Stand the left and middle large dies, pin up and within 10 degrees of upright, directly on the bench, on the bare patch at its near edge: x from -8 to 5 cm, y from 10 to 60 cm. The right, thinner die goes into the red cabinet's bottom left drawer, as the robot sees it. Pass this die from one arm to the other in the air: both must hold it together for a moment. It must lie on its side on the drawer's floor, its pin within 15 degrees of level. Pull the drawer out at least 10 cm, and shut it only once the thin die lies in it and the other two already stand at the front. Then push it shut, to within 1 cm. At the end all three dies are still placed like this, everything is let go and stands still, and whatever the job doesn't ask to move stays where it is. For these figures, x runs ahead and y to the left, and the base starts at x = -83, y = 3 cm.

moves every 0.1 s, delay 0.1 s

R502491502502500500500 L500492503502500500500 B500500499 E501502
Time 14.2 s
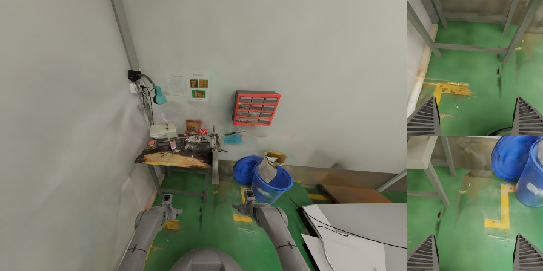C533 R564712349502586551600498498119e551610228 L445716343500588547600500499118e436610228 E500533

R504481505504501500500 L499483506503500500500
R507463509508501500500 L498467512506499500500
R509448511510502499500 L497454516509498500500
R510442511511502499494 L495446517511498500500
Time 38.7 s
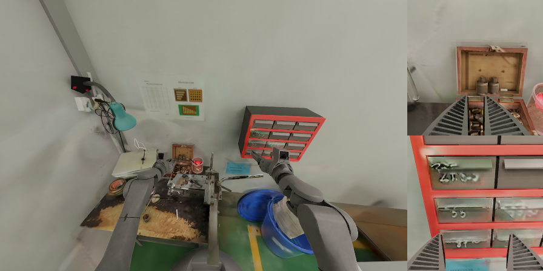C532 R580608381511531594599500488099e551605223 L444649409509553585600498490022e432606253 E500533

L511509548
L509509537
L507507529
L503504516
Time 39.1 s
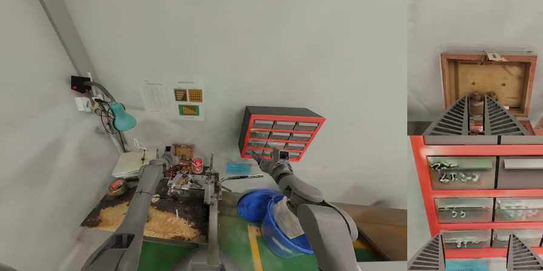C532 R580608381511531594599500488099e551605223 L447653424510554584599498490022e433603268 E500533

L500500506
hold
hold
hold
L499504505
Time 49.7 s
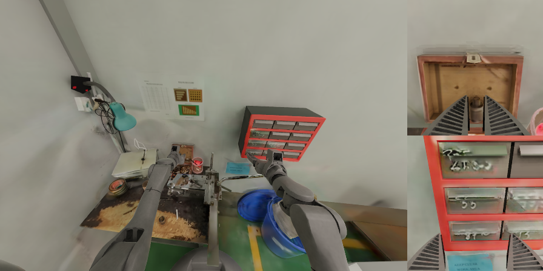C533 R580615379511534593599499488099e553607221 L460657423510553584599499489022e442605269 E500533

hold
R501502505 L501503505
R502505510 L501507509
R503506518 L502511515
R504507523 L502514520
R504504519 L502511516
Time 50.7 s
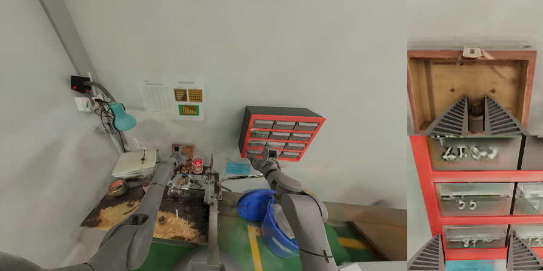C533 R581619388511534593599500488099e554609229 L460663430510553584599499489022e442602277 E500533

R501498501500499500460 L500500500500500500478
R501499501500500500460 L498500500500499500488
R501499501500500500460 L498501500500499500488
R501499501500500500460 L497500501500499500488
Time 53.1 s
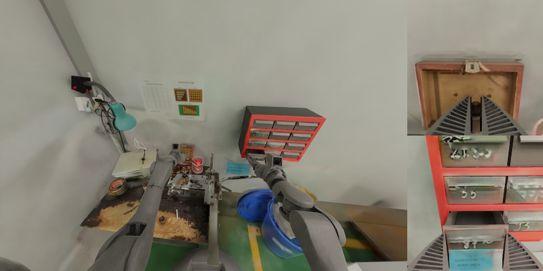C533 R579619373511534593599500488087e553604212 L460651423509553584599499490013e443605269 E500533

R495500461 L507464464
R496500471 L508469469
R497500480 L506475474
R498500490 L502487486
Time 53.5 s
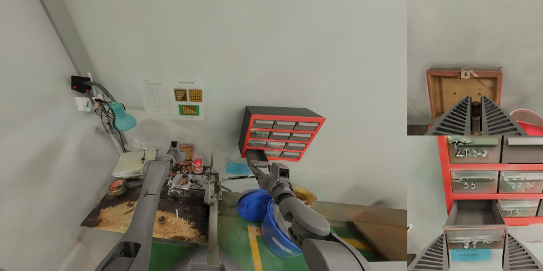C533 R578619361511534593599499488086e552597199 L464638411510553584599499489013e444608261 E500533

R499500497 L500497495
L498501498
L498500499
L498499499
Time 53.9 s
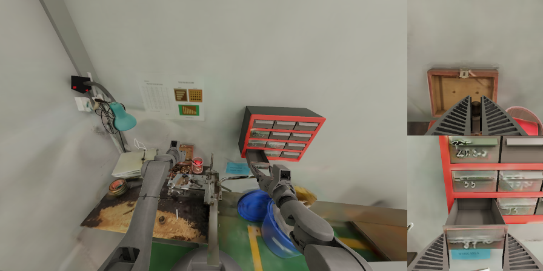C533 R578619360511534593599499488086e551596197 L464638410510553584599498489013e444608260 E500533

L498499500
L498499500
hold
L498500499
L498500499
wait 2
R500500499500500500516 L503497497500502498490
R500500499500500500516 L508495494500503496490
R500500500500500500515 L519491486501506491490
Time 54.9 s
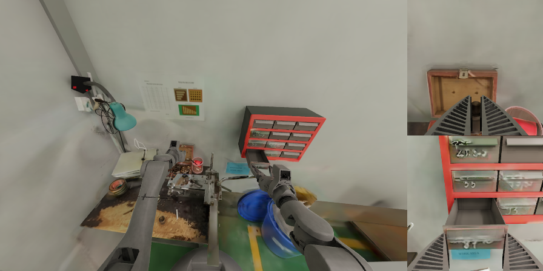C533 R578619360511534593599499488097e551596197 L465636409512553584599497488013e443609258 E500533

L530487480502508486490
R499500492 L534485475502510483490
R498500484 L537482474503511481490
R485500478504494500492 L537481474503511482490
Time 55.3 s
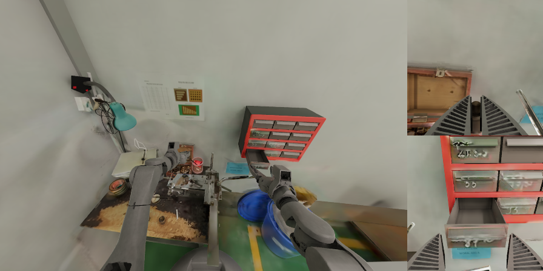C533 R577619358511534593599500489100e552593193 L478631400535545582593475474013e443610251 E500533

R471501475508488500492 L538482473503511482490
R457505479511480501478 L538481473503511481490
R448505485514475501483 L537481473503510481490
R447505496516472502483 L536481474502510482490
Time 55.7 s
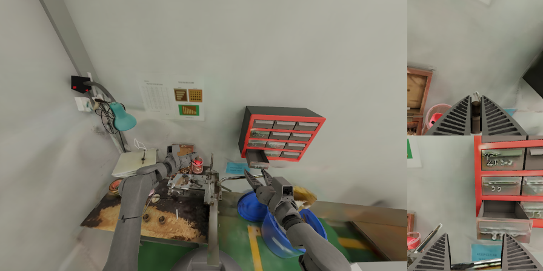C533 R559618350485518597599502515073e559589187 L493623390557529577579455459013e443610243 E500533

R450505506516471504491 L536482473502511482490
R455503520516471506488 L536481474503511481490
R457501529516470507493 L535482474503511481490
R460500533515471507490 L527486479502508485490
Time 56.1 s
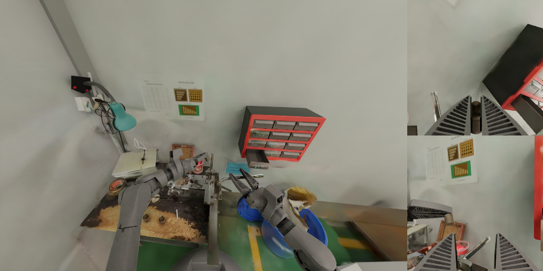C533 R537621353444495583583504556057e571600204 L508616379574510567557438446013e444611238 E500533

R464498534514473507493 L519489485501506489490
R477497528511482505494 L511493492501503494490
R488495523508489502500 L505496497
R495496513504495501500 L502497499
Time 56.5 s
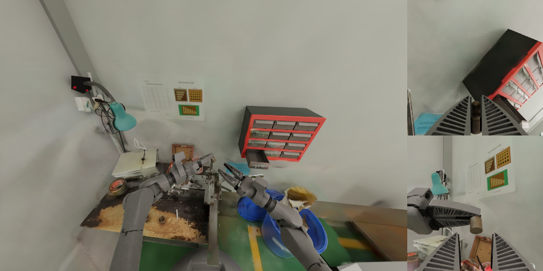C533 R525622361423479561562500579048e575610232 L512614376577503563549434443013e445611237 E500533

R501496508 L501498499e495499500
R502497502 L501497499e494499501
R502498500
R502499500
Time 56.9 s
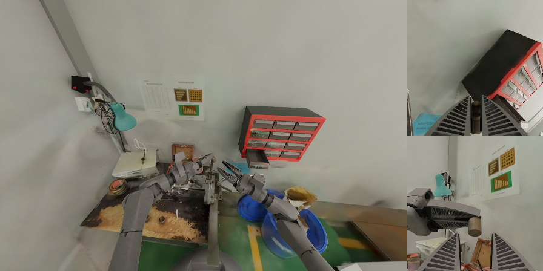C533 R525622363423478560561499579048e575610238 L513614375577503563549435443013e444611237 E500533

R501499501 L501498500
R502499501 L501498500
R502498501
R501498501 L501498500
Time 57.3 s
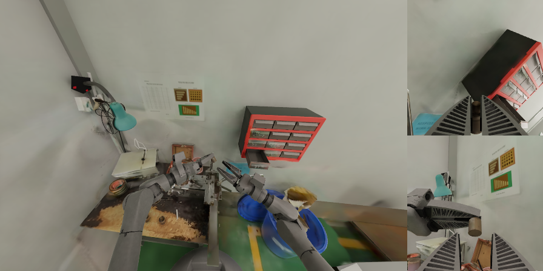C533 R525622363423478560561499579048e574610238 L513614375577502563549434442013e444610237 E500533

R501499501 L501498500
R502499501
R502499501
R502498500
R501498500
R496497505
R490496509
R483493515
R479491518
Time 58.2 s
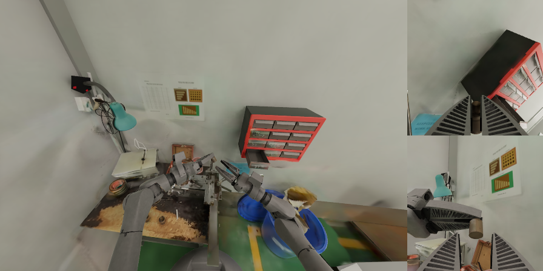C533 R521620365423478559561499579048e573611239 L513614375577502563548434442013e444610237 E500533

R483492515
R488494512
R493497508
R496498506
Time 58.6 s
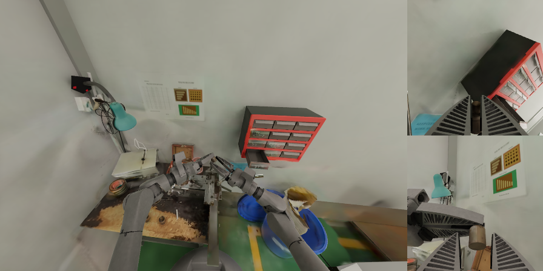C533 R515618369423478559561499579048e571611242 L513614375577502563548434442013e444610237 E500533

R499499504500500500460
R501500503500500500460
R501501501500500500472
R501501500500500500473
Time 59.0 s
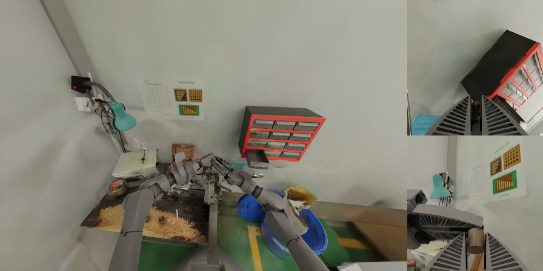C533 R515618370423478559561499579028e570611243 L513614375577502563549434443013e444610237 E500533

R501501500500500500473
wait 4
L500500500500500500524
L500500500500500500524
L500500500500500500520
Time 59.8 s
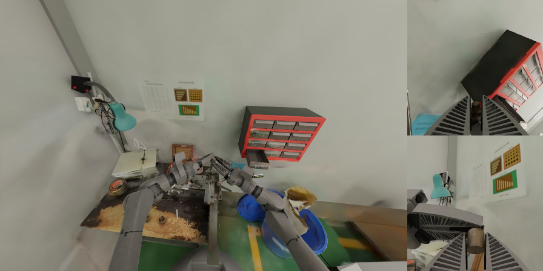C533 R515618370423478559561499579028e570611243 L513614375577502563549434443032e444610237 E500533

hold
hold
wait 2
R506497502 L492499494
R512494503 L484499488
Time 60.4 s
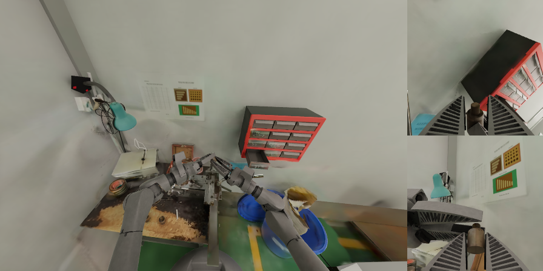C533 R515618370422478559561499579028e571611243 L512613375577501563548434442034e443610235 E500533

R526490506 L474500480
R535488507499501500490 L469499475
R541486508495509498490 L470500475
R542486505491515495490 L472501476
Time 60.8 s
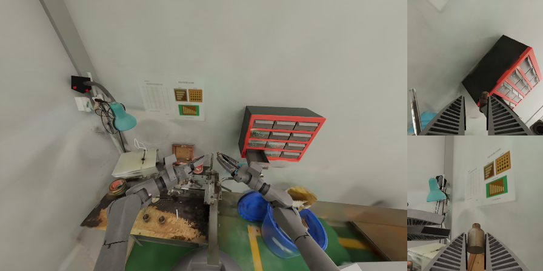C533 R529612374426479564566500575028e576610238 L501611367577501563548434442034e439609229 E500533

R541490498485522493490 L480501482
R541492496482527492490 L488502488
R536493492481527492490 L494501494
R533493492482526492490 L498502498
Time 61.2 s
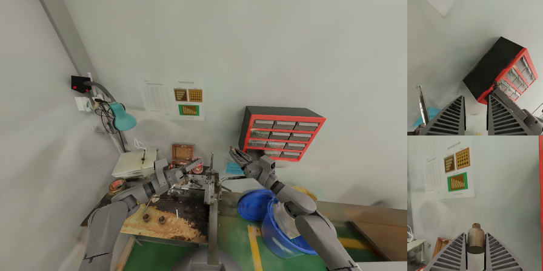C533 R546606377453503588588506546028e579606219 L495612362577501563549434442034e436607224 E500533

R535492494482527492490 L499501499
R538490495483528493490
R536492495486524494490
R538491498488521495490
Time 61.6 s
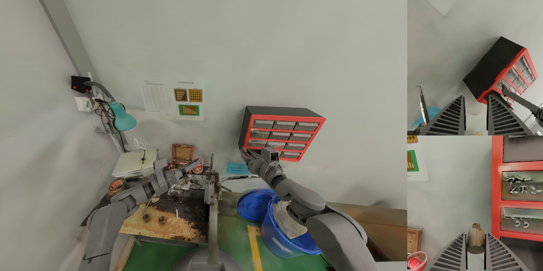C533 R561604375491529595600502508027e572606215 L495612362577501563549434442034e436607223 E500533

R538497500491516497490
R537500500495511499490
R533505499497508500490e498502511
R525506499498505500490
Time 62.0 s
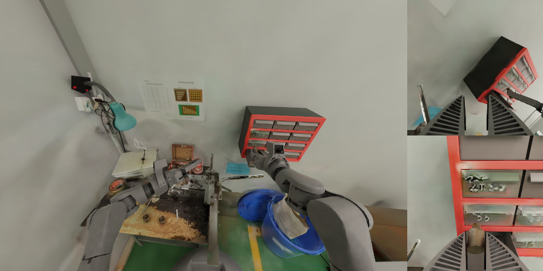C533 R576605375509538592600500490027e565609225 L495612362577502563549434442034e436607223 E500533

R513504499
R504502500
hold
hold
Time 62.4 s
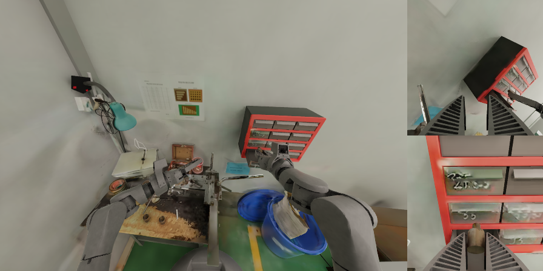C533 R579606375511539592599499488027e565610228 L495612362577502563549434442034e436607223 E500533

hold
R501506502498500500490
R501511504496500501490
R502519509492501501490
R502525513490501501490
R502524515490500502490
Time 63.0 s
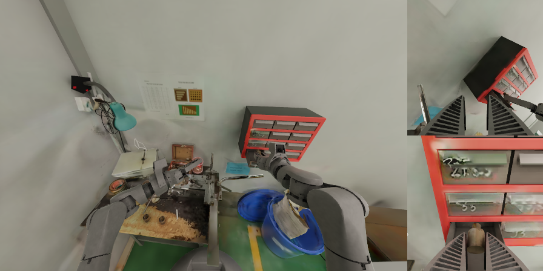C533 R580614378511548587599499488027e565611236 L495612362577502563549434442034e436607223 E500533

R502522515491500502490
R505516513494501500490
R509513511496501499490
R503510507e514499507
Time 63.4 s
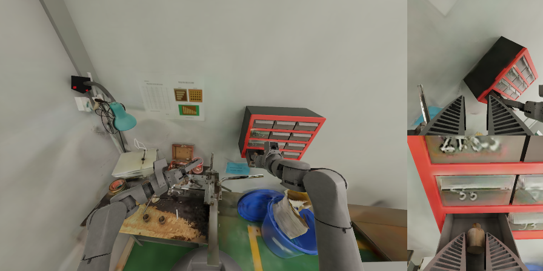C533 R580622383509557582599501488027e569611246 L495612362577502563549434442034e436607223 E500533

R502507503e516499499
R503502502
R501502500
hold
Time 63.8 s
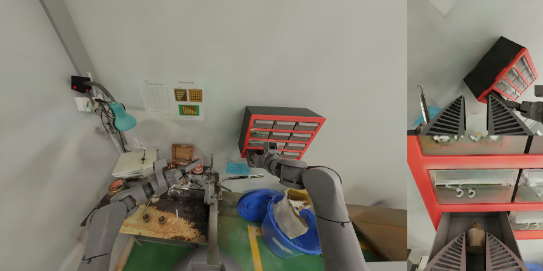C533 R581624384510557581599500488027e573611247 L495612362577502563549434442034e436607223 E500533

hold
R499500499500500500514
R499500499500500500509
R500500500500500500508
hold
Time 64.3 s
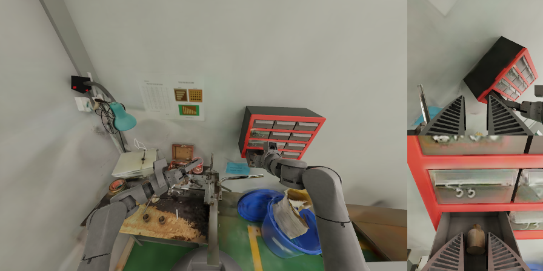C533 R581623384510557581599500488034e573611247 L495612362577502563549434442034e436607223 E500533

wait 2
R499495496501500499500
R498490492502500499500
R497480483505500499500
R497473476507500499500e514498468
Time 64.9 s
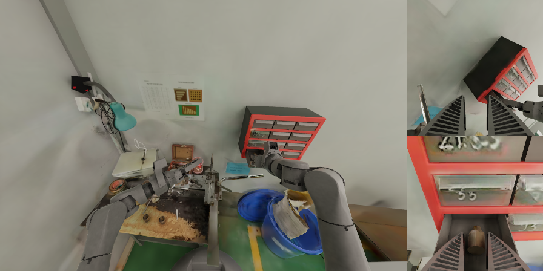C533 R580619381510554584599499489034e574610241 L495612362577502563549434442034e436607223 E500533

R497474466508500499500e523494447
R498479458508501498500
R496491452507500499500
R493499451506499499500
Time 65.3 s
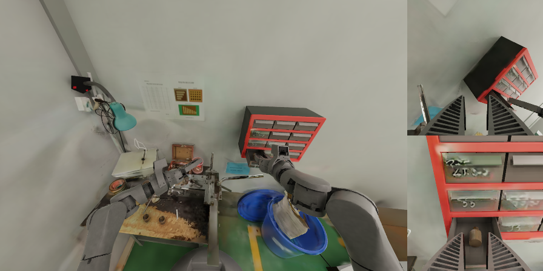C533 R579608367512542590599500487034e580605219 L495612362577502563549434442034e436607223 E500533

R492516457
R492528464
R497529481
R499528494
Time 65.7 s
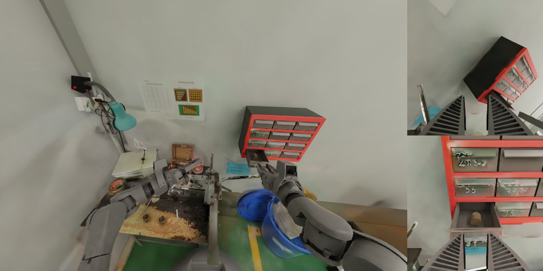C533 R577615354511540591599499488034e584594196 L495612362577502563549434442034e436607223 E500533

R501515500
R500505500
R500500500
hold
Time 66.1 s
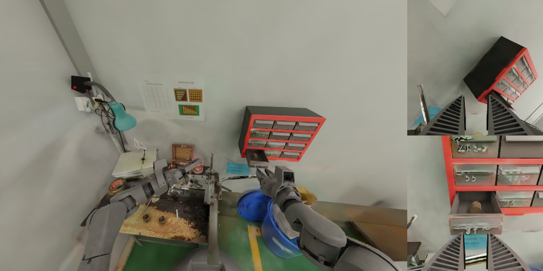C533 R577619354511541591599499488034e585593194 L495612362577502563549434442034e436607223 E500533

R501500503
R501500506
R501500513
R502500518
R505499528
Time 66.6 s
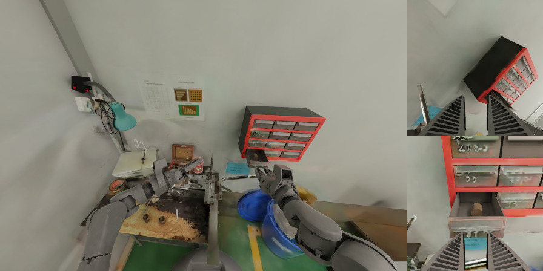C533 R576619358510541591599499489034e585596200 L495612362577502563549434442034e436607223 E500533

R507499535
R508498539
R508498539
R507497539
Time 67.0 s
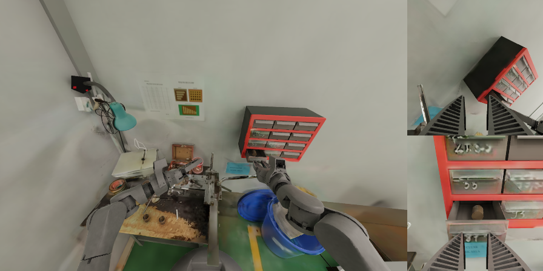C533 R579620372511541591599499489034e584604214 L495612362577502563548434442034e436607223 E500533

R506497538
R505498528
R503498519
R501500512
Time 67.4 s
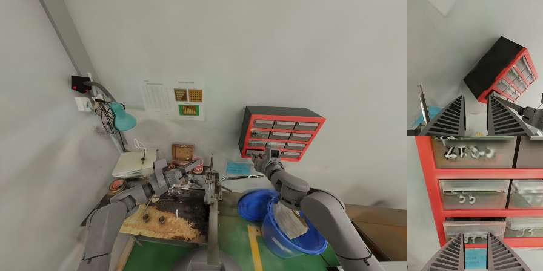C533 R581619384511540591599499488034e584607227 L495612362577502563548434442034e436607223 E500533

R500501509
R499501505e495502507
R499501502e495502504
hold
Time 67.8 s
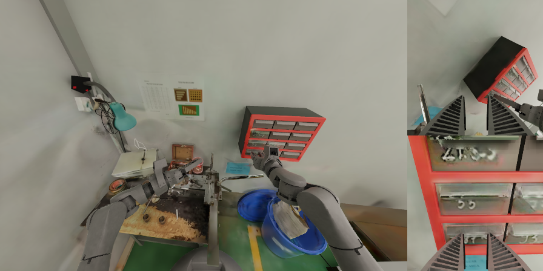C533 R581619386511540591599499488034e583608230 L495612362577502563548434442034e436607223 E500533

hold
R498500494
R498500488
R497498475
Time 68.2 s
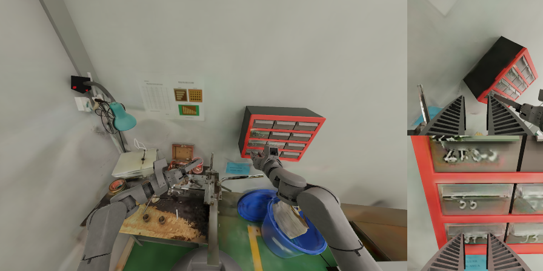C533 R580619384511540591599499489034e583608227 L495612362577502563548434442034e436607223 E500533

R497497465
R498498466
R499499471
R501499484
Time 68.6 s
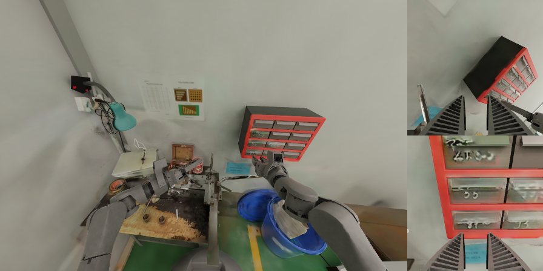C533 R578617372510540591599499489034e583605217 L495612362577502563548434442034e436607223 E500533

R502500494
R503499499
R503498500
R503498500
R503499500
R503499500
R503499500
R503499500
R503499500
hold
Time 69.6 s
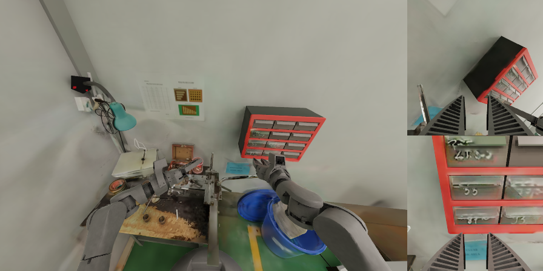C533 R578617371511541591599499489034e583604214 L495612362577502563548434442034e436607223 E500533

hold
hold
hold
hold
